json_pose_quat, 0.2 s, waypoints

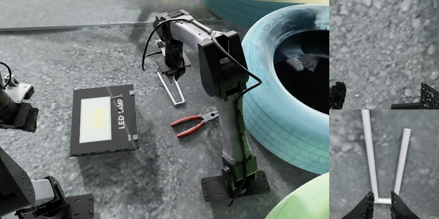R 395 -131 74, -1 0 -100, 21 -98 0, 20. L 202 331 176, 12 7 -99, -22 -97 -9, 75. Camera -230 -11 850, 54 -8 -84, -14 -99 0
{"right": {"position": [0.395, -0.131, 0.074], "rotation": [0.001, -0.994, -0.106, 0.007], "gripper": 0.020}, "left": {"position": [0.202, 0.331, 0.176], "rotation": [0.042, -0.991, 0.113, -0.055], "gripper": 0.075}}

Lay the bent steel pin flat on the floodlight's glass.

{"right": {"position": [0.394, -0.131, 0.072], "rotation": [-0.003, -0.994, -0.107, 0.008], "gripper": 0.024}, "left": {"rotation": [0.041, -0.991, 0.113, -0.054], "gripper": 0.076}}
